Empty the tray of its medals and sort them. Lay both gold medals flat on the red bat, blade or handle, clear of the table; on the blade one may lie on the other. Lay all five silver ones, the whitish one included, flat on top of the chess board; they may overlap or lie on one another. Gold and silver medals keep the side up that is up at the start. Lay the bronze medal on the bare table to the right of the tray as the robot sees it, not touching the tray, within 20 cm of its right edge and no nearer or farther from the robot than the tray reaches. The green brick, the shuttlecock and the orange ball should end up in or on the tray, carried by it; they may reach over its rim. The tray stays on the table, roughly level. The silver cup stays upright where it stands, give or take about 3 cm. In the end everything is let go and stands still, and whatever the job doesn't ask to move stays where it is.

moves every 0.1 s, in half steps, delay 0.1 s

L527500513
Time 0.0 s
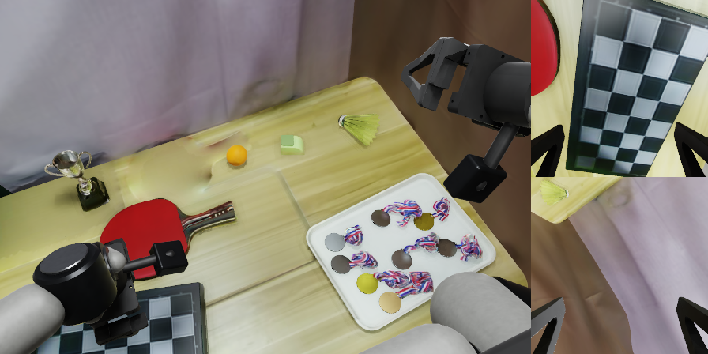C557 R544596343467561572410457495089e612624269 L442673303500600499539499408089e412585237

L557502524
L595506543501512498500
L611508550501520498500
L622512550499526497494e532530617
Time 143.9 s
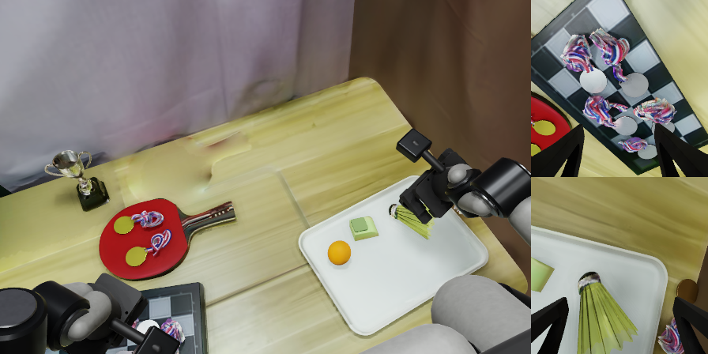C557 R567682364482586548574479564084e610638268 L442671292500600500455500411057e420568222

R498502495
R496504494
R498504495
R498502495
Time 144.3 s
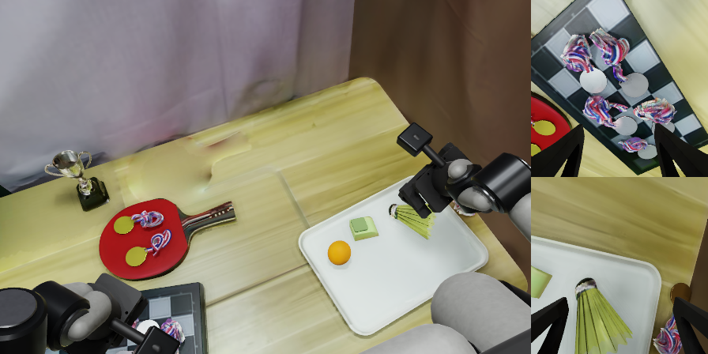C557 R567682364482586548574480564084e609638268 L442671292500600500455500411057e420568222

R498502495
hold
hold
hold
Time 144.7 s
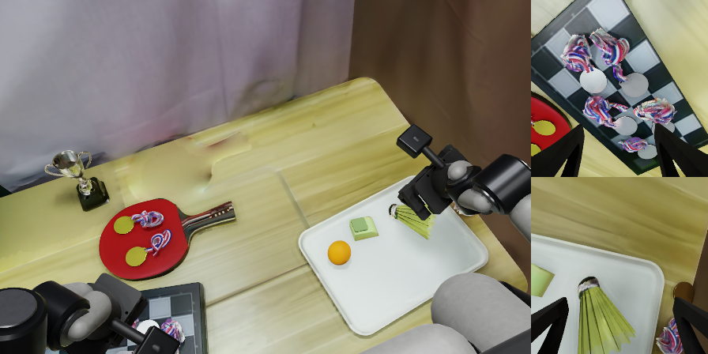C557 R567683363482586548574480564084e609638268 L442671292500600500455500411057e420568222

hold
hold
hold
hold
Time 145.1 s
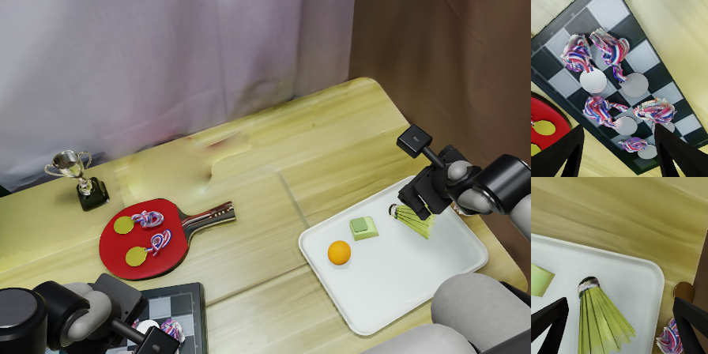C557 R567682363482586548574480564084e609638268 L442671292500600500455500411057e420568222

hold
hold
hold
hold
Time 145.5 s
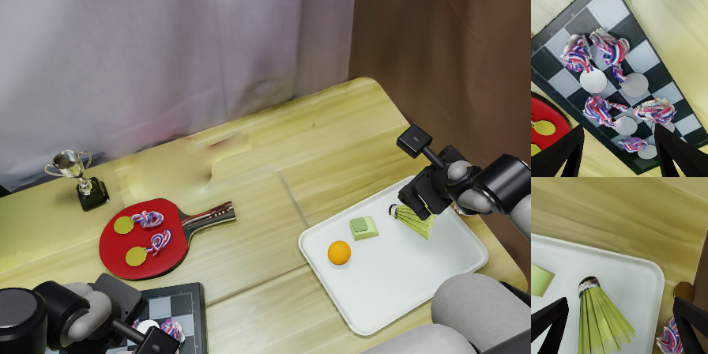C557 R567682363482586548574480564084e609638268 L442671292500600500455500411057e420568222

hold
hold
hold
hold
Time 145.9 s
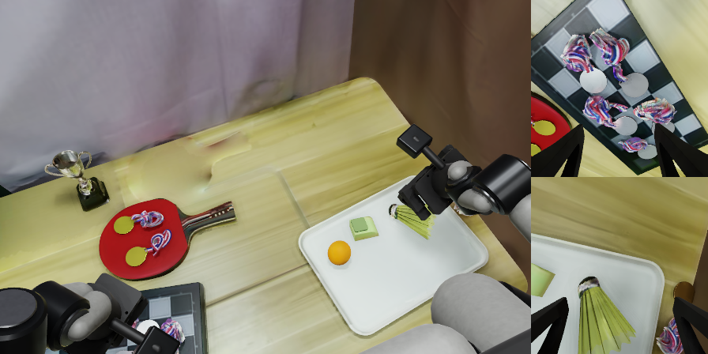C557 R567682363482586548574480564084e609638268 L442671292500600500455500411057e420568222

done
